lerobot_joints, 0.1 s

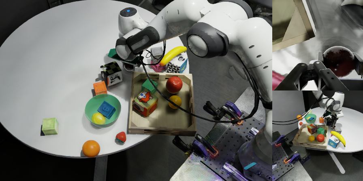R joints -4 55 0 -86 1 142 68, 697 -49 22, 0 1 -100, 95 32 0, 53. Camera 85 590 1110, 37 -42 -83, -75 -66 0
{"j1.pos": -3.8, "j2.pos": 54.9, "j3.pos": -0.3, "j4.pos": -86.3, "j5.pos": 0.6, "j6.pos": 142.1, "j7.pos": 67.7, "grip.pos": 60}

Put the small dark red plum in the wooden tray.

{"j1.pos": -3.6, "j2.pos": 46.1, "j3.pos": -0.3, "j4.pos": -93.6, "j5.pos": 0.3, "j6.pos": 140.3, "j7.pos": 66.7, "grip.pos": 16}
